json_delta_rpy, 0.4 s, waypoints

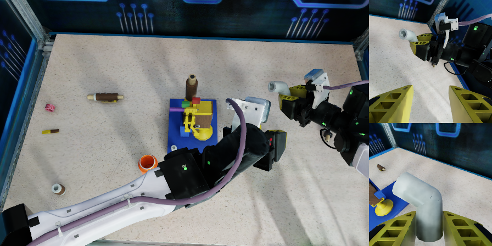R 428 -223 180, 67 65 -35, 67 -74 -9, 28. L 276 -134 279, 62 -66 -44, -44 -74 50, 41. Camera 34 34 826, 43 1 -90, 4 -100 1

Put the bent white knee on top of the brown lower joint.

{"right": {"position": {"x": -66.4, "y": 30.7, "z": 51.7}, "rotation": {"roll": 7.3, "pitch": -12.6, "yaw": 8.6}, "grip": 0.00}}
